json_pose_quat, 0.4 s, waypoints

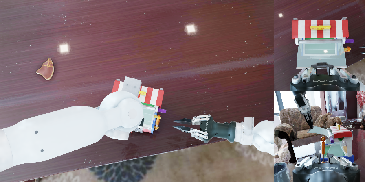R 424 -143 134, 37 91 -17, 91 -39 -12, 19. L 445 10 200, 18 -8 -98, -42 -91 0, 26. Camera 183 38 1148, 35 -7 -93, -19 -98 0
{"right": {"position": [0.424, -0.143, 0.134], "rotation": [0.391, -0.659, -0.391, -0.510], "gripper": 0.019}, "left": {"position": [0.445, 0.010, 0.200], "rotation": [0.021, 0.971, -0.215, 0.099], "gripper": 0.026}}

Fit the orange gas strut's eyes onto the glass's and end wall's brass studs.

{"right": {"position": [0.422, -0.145, 0.133], "rotation": [0.390, -0.658, -0.392, -0.511]}, "left": {"rotation": [0.022, 0.972, -0.214, 0.100], "gripper": 0.018}}
